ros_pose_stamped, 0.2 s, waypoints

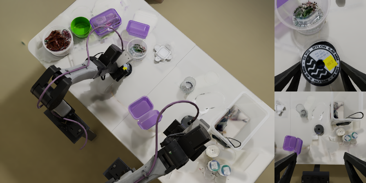R 271 -240 308, 44 2 -90, 1 -100 -2, 90. L 344 189 53, 46 -8 -88, -17 -98 0, 71. Camera 73 -186 1379, 18 17 -97, 69 -72 0
right_pose: {position: {x: 0.2713, y: -0.2403, z: 0.3081}, orientation: {x: -0.974, y: -0.002, z: -0.228, w: 0.009}}
right_gripper: {position: 0.0896}
left_pose: {position: {x: 0.3435, y: 0.1887, z: 0.0527}, orientation: {x: 0.967, y: -0.084, z: 0.239, w: 0.022}}
left_gripper: {position: 0.0712}

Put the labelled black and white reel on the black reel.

left_pose: {position: {x: 0.3517, y: 0.1838, z: 0.0489}, orientation: {x: 0.964, y: -0.080, z: 0.252, w: 0.020}}
left_gripper: {position: 0.0562}
